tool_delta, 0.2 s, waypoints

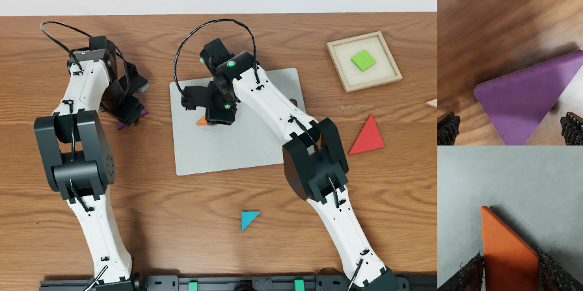R -46 869 399, -34 94 -1, 0 1 100, 33. L -278 875 408, -1 100 0, 83 1 -55, 63. Camera 895, -3 94 34, 100 3 0

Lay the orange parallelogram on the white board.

R499502503498500502490 L505506506500501501501
